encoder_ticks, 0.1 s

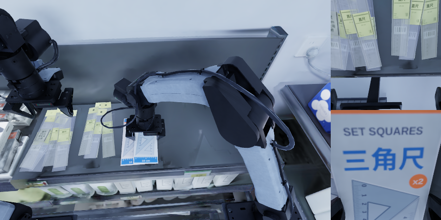R joints 49 126 94 -56 -3 49, 269 13 19, -2 5 -100, 0 -100 -5, 80. L joints -11 90 85 -86 0 -11, 262 260 187, -1 0 -100, 0 -100 0, 97. Camera -58 -19 588, 62 -6 -79, -7 -100 2
2608,3484,3116,1407,2019,2610,80,1923,3074,3014,1075,2047,1923,97

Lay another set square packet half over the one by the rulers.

2604,3482,3110,1423,2016,2610,75,1923,3074,3015,1075,2046,1923,98
